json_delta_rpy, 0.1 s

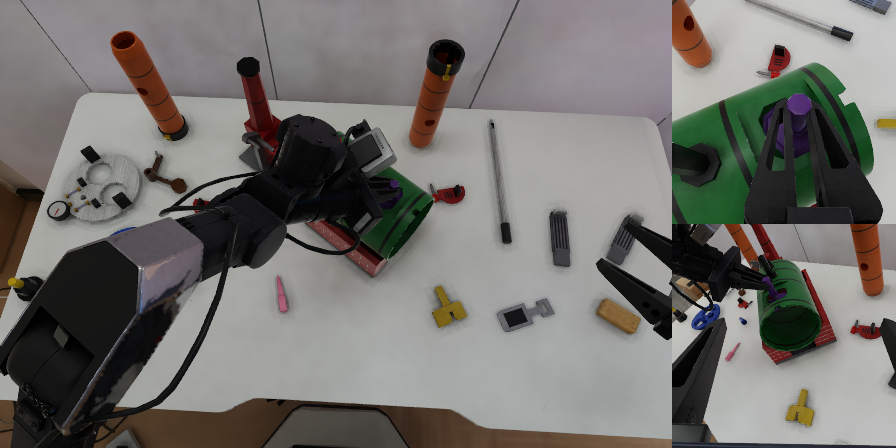R 316 -301 280, 71 70 -9, 61 -67 -41, 97. L 434 -54 184, 40 -76 -51, -89 -46 -1, 13. Camera 146 11 729, 39 1 -92, 4 -100 0

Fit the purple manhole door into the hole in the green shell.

{"right": {"grip": 1.00}, "left": {"position": {"x": 0.5, "y": 0.2, "z": -0.2}, "rotation": {"roll": 0.2, "pitch": -0.1, "yaw": -2.7}, "grip": 0.00}}
